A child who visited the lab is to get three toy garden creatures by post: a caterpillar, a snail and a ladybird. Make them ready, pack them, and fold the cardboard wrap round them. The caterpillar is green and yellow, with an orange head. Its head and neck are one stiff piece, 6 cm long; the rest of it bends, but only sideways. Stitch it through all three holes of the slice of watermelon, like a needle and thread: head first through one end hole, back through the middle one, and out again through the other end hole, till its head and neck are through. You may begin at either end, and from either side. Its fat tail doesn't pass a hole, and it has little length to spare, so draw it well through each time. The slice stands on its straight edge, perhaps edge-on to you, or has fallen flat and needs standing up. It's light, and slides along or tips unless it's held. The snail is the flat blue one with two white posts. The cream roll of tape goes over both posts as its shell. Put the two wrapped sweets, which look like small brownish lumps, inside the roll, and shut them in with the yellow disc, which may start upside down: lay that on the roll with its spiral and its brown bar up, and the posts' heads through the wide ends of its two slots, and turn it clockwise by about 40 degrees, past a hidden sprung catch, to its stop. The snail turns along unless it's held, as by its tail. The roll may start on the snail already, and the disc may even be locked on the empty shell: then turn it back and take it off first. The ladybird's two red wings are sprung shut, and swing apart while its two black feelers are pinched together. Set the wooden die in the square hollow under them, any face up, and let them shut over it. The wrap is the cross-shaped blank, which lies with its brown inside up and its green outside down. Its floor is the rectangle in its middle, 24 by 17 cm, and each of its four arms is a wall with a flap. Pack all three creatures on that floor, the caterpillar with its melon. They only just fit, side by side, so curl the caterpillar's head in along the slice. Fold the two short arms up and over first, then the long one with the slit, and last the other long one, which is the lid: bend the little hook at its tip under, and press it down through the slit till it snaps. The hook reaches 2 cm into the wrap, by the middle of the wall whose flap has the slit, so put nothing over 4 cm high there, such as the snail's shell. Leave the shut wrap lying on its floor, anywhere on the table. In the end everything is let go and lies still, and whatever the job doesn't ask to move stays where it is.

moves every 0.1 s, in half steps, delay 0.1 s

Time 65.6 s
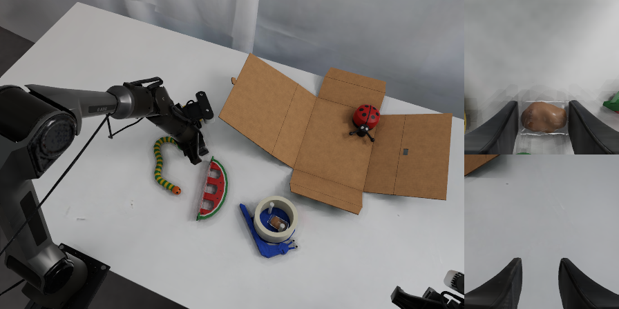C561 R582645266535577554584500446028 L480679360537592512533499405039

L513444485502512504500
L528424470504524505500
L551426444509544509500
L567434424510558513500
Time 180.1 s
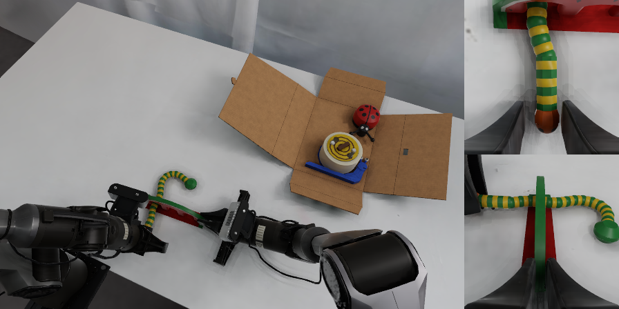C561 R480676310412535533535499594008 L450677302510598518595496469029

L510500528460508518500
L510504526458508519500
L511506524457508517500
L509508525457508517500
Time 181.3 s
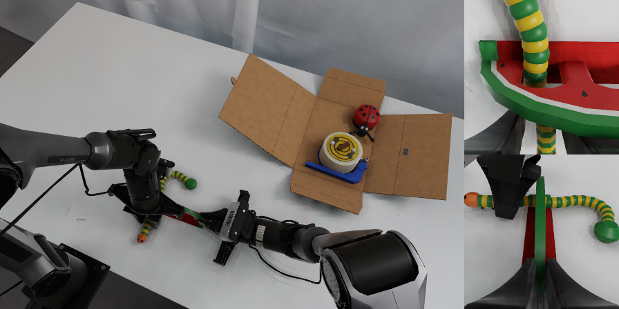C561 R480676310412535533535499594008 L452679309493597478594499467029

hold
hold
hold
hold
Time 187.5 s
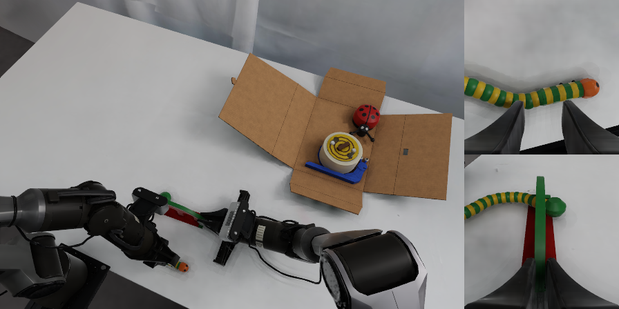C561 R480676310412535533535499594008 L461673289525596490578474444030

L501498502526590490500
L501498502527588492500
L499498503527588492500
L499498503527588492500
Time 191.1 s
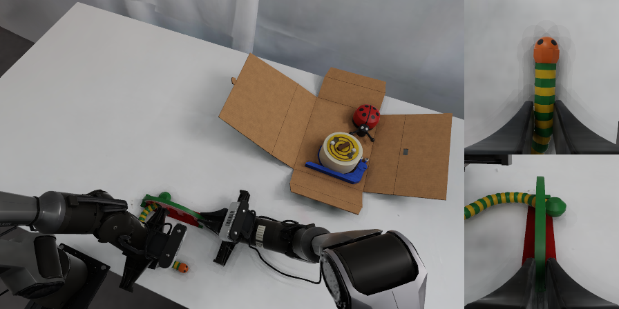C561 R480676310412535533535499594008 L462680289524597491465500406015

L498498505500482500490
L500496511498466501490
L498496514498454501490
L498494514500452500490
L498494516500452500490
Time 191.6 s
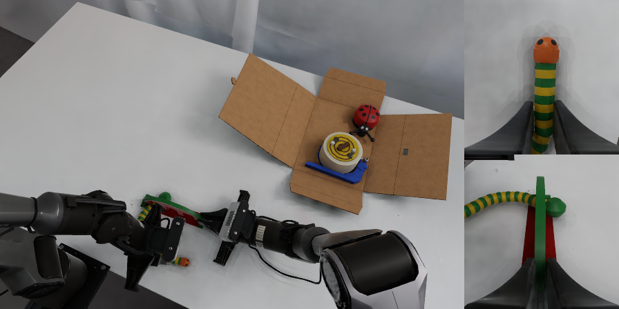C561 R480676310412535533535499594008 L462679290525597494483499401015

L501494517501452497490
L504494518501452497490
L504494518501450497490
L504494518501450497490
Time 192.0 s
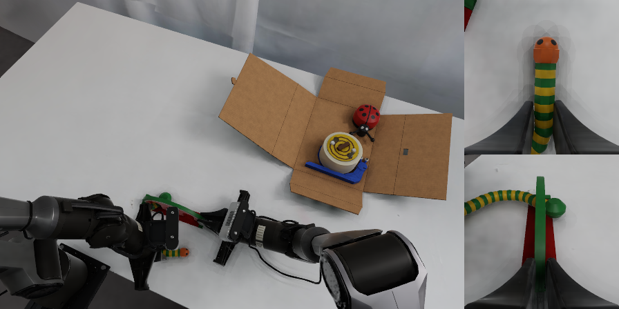C561 R480676310412535533535499594008 L461679292524597501511498401015

L504494518503450497490
L504494518503452497490
L506494517503452497490
L506494517501452497490
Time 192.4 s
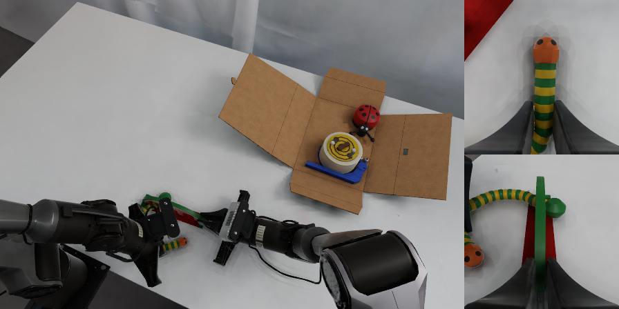C561 R480676310412535533535499594008 L460679295522597508539499408015

L506494517501452497490
L506494517501452497490
L506494517501452497490
L506494517502450499490
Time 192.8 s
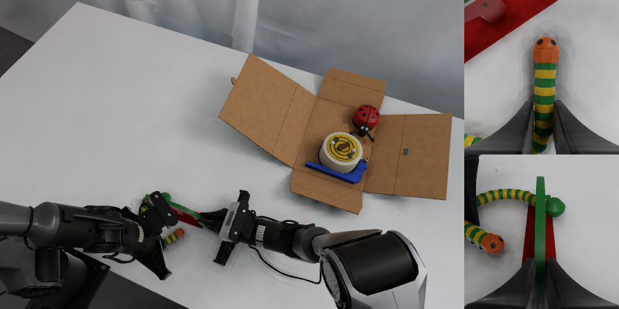C561 R480676310412535533535499594008 L460679297520597515565498424015

L506496517502450499490
L506496517502450499490
L504496518500452500490
L503496516501452502490
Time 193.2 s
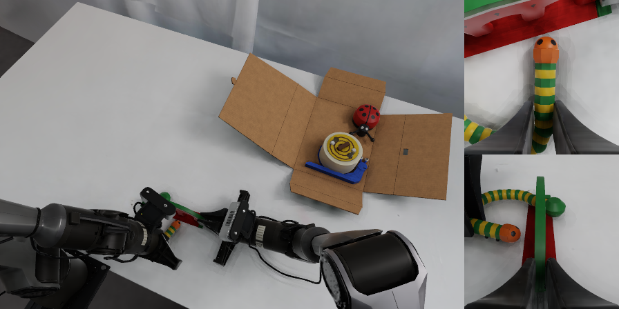C561 R480676310412535533535499594008 L460679298516597519582498443015

L501496517501450502490
L501496513501466502490
L501496508503482501490
L502498505
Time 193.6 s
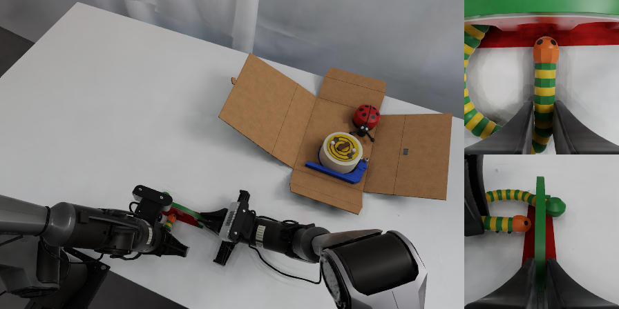C561 R480676310412535533535499594008 L460679300511597522593497464015

L502498505
L502496505
L504496505
L504498505
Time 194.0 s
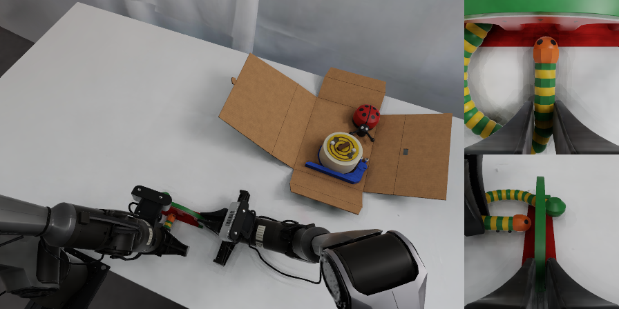C561 R480676310412535533535499594008 L460679300511597523594498465015

L504498505
L504496505
L504496505
L504496505
L504496505
L504496505
L504496505
L504498505
L503498503
L503498503
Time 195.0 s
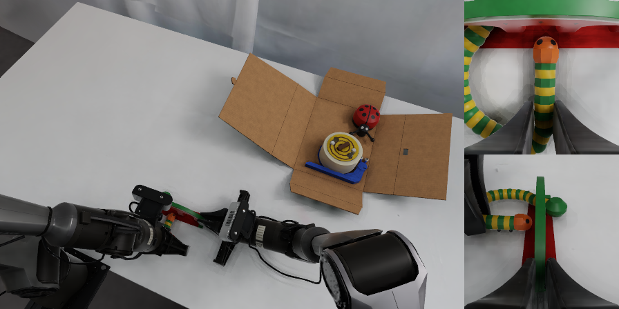C561 R480676310412535533535499594008 L460679300510597523594499465015

L503498503
L503498503
L503498503
L503498501
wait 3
L501500502500494500490
L501500502500486500490
L502500504500482500490
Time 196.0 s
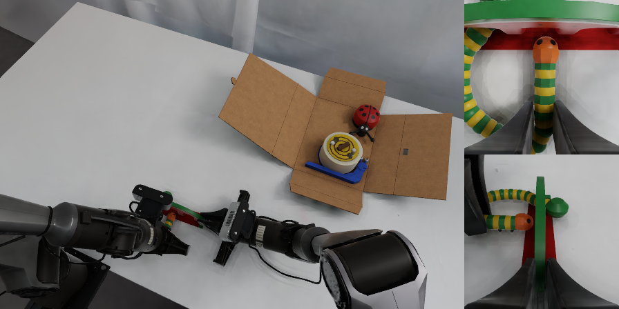C561 R480676310412535533535499594008 L460679301510597524595499467015

L501500506500482500490
L505500515500488500490
L506500524500494500490
L509498529
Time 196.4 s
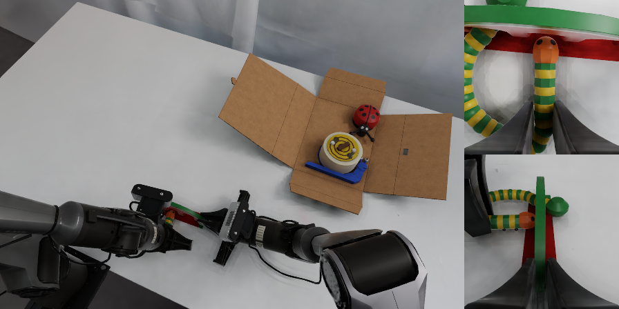C561 R480676310412535533535499594008 L461679302508597524597499475015

L510498528
L508500518
L507500516
L507502515
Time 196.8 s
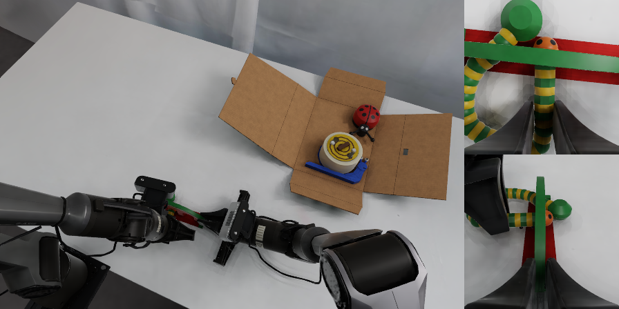C561 R480676310412535533535499594008 L461678306507597525597500475015

L507502516
L509500511
L509502511
L509502511
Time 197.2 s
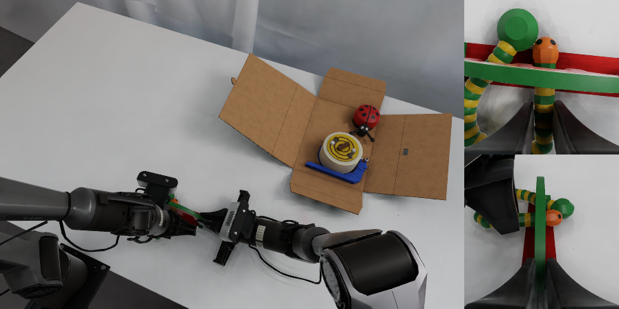C561 R480676310412535533535499594008 L462679309506597525597500475015

L508502512
L508502507
L505502502
L506502499498500496514
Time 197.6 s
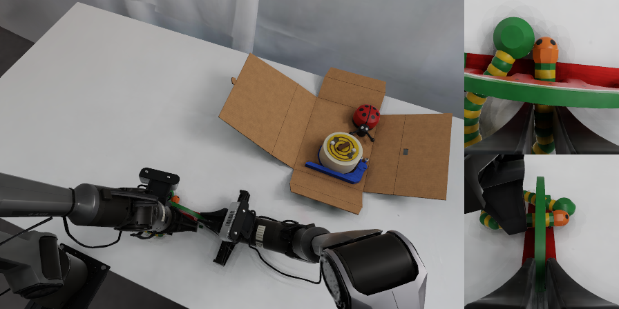C561 R480676310412535533535499594008 L463679311506597525597500475015

L504502498499500498506
L504502498
L504502498
L504502498
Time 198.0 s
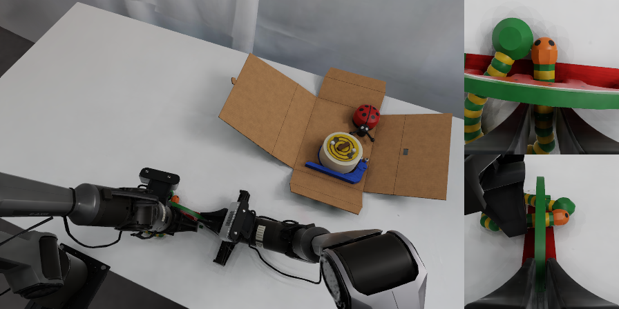C561 R480676310412535533535499594008 L463679311506597525597500475020

L504502498
hold
L504500500
L504500500
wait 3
L500460491
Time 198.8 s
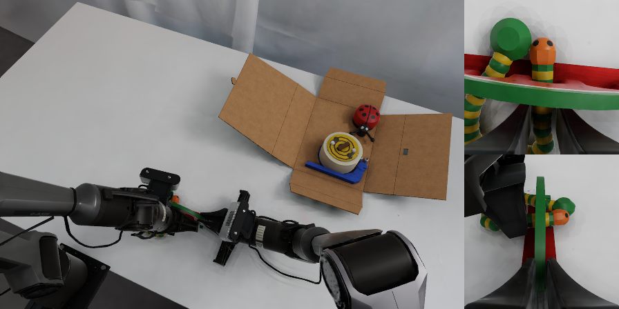C561 R480676310412535533535499594008 L463679311507597525597500475020

L499420483
L499414498490502502500
L498430516481504506500
L506462539467510510506
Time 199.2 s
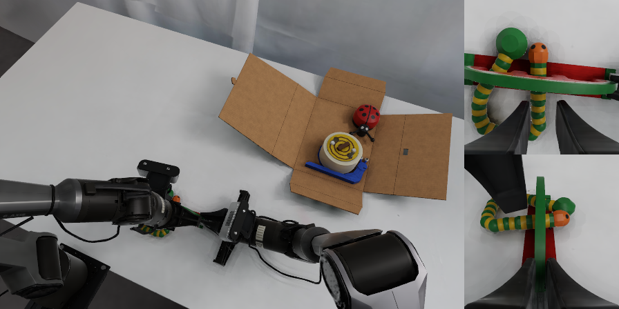C561 R480676310412535533535499594008 L465668311507597521597499475020

L513482553461512511506
L518496560455514512506
L520500559453516512500
L519508551455514512500
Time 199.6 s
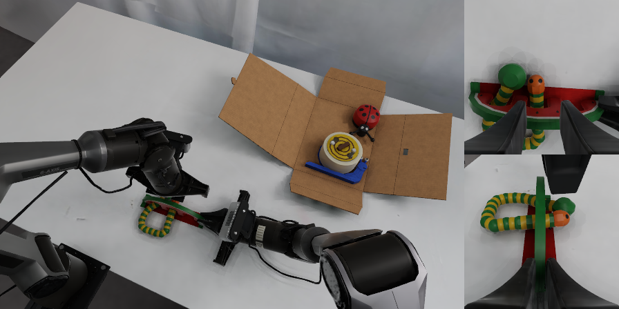C561 R480676310412535533535499594008 L468665321503600502596498472027

L514516542457514513500
L504548514466510513500
L496572491475506513500
L490568483486502508500
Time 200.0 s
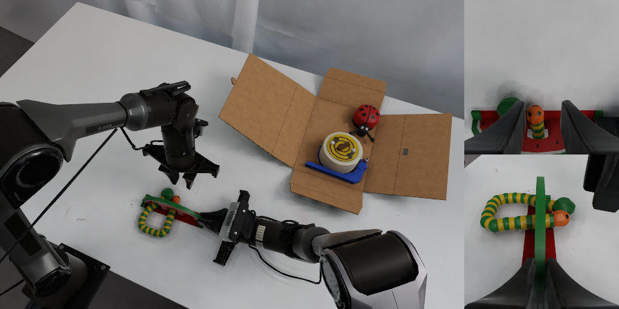C561 R480676310412535533535499594008 L471671328495598481594498467028

L490552487493500503500
L480530494
L471514498
L477506484
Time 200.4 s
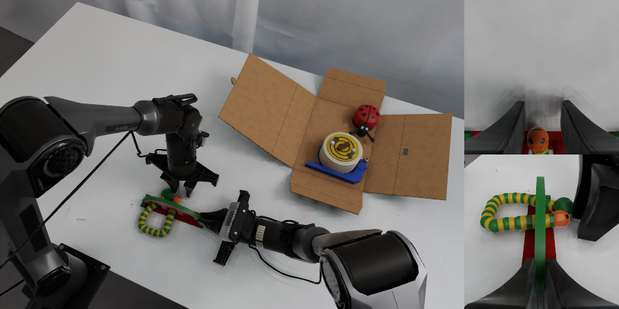C561 R480676310412535533535499594008 L468679328493597478594499466028

L492504468
L494500457
L490498449
L489498461
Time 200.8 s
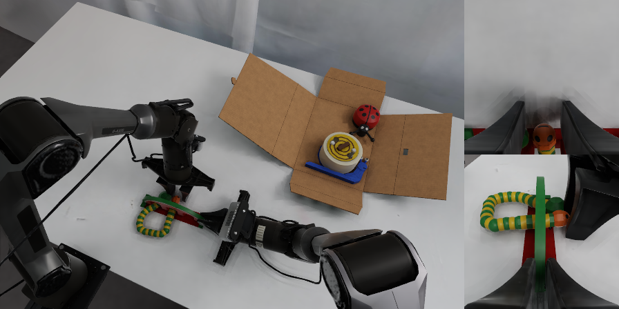C561 R480676310412535533535499594008 L467680324492597477594499465028

L493496475
L495496485
L497496488
L495496489
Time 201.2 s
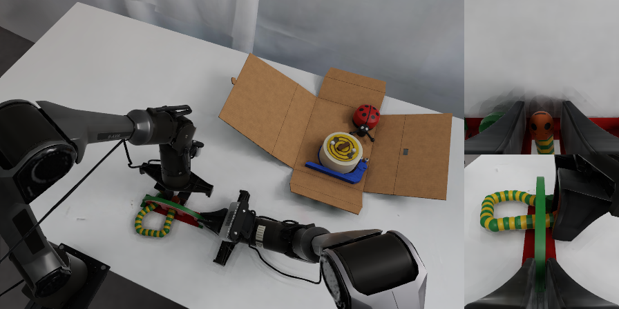C561 R480676310412535533535499594008 L467680322492597477594499465028

L495496489
L495496489
L497496488
L497496488
L498496490
L498496495
L498496495
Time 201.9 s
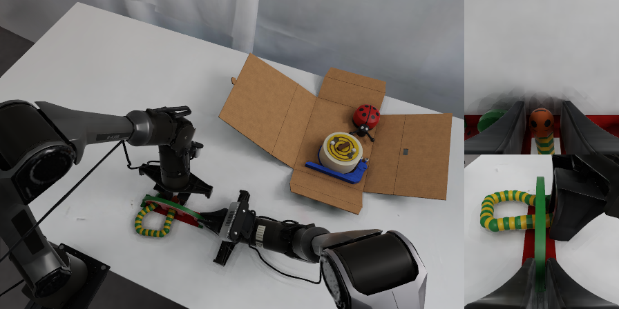C561 R480676310412535533535499594008 L466680321492597477594499466028

L498496495
L498496495
L498496495
L498496495
L498498495
L498498496
hold
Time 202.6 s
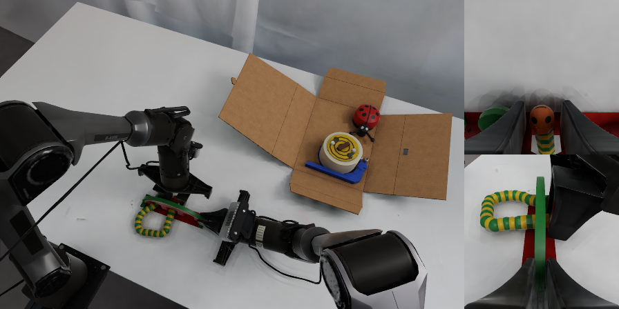C561 R480676310412535533535499594008 L466679321493597477594499466028

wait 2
L499500498500500500492
L499500498500500500492
L501500497500500500485
L502500499500500500487
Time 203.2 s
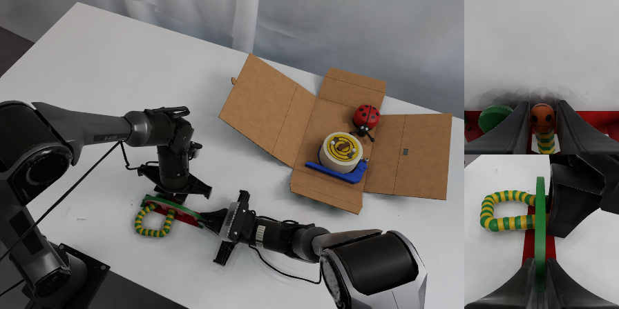C561 R480676310412535533535499594008 L466679321493597477594499466018

L502500499500502500489
L500500500500502500493
L500500500500500500493
L500500500500500500492
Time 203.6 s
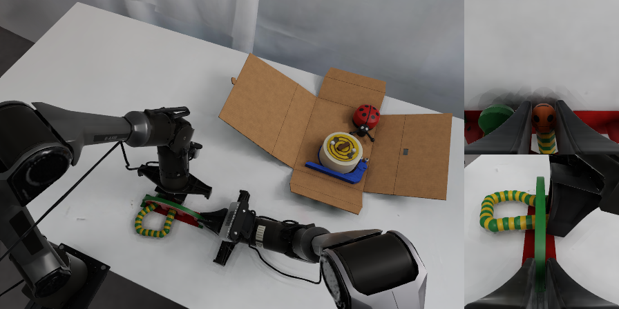C561 R480676310412535533535499594008 L466679321492597477594499466018

hold
L509498520
L518496540
L524494557
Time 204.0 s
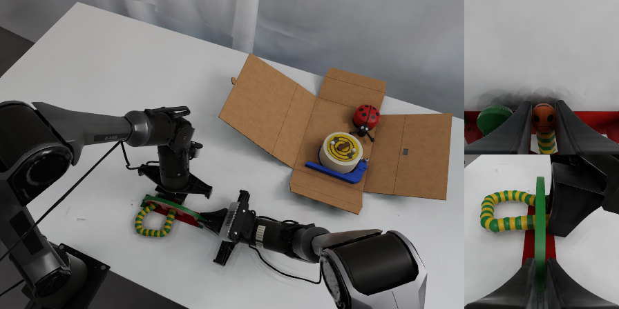C561 R480676310412535533535499594008 L468679322493597477594499466018

L520498563
L522498564
L523498560
L511500539
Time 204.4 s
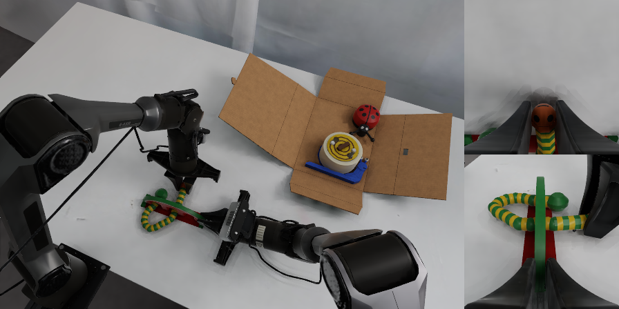C561 R480676310412535533535499594008 L472678332494597477595498468018

L500502520
L495502509
L494502507
L494502507
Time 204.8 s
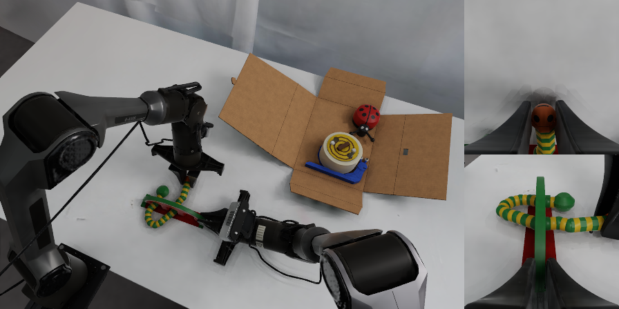C561 R480676310412535533535499594008 L473678333494597477595498468018

L495504509
L495504509499504503514
L495502509501504502513
L495502509501504502507
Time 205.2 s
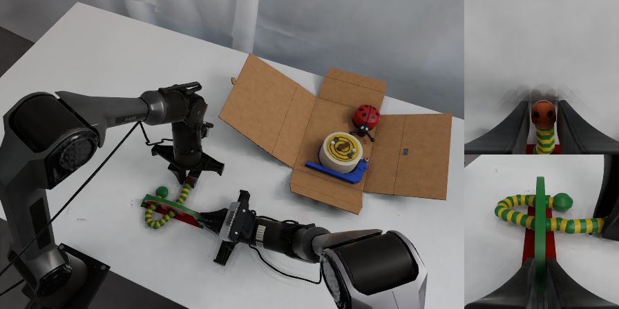C561 R480676310412535533535499594008 L473678333494597476595498468029

L495504509
L495502509
L495502509
L493502499514504498500
L491502489527504492500
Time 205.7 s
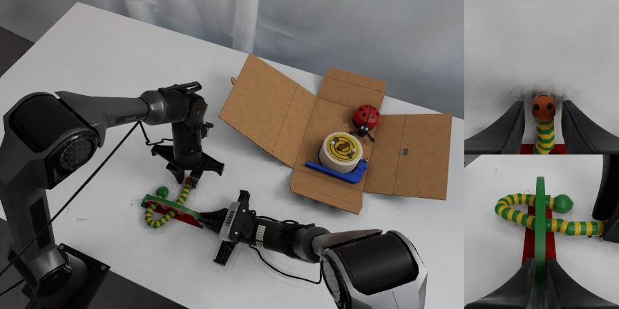C561 R480676310412535533535499594008 L472678333494597477595498468029

L490502483539504489500
L495500485544502485500
L496502486544502485500
L494506487544502485500
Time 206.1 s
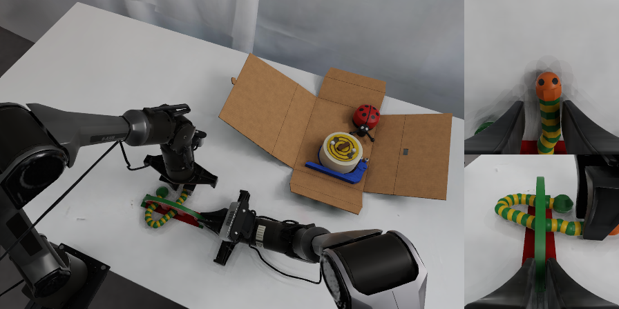C561 R480676310412535533535499594008 L470678329500600495594499467029

L496508486544502485500
L498508486545502484500
L502504495532502488500
L505500502516502493500
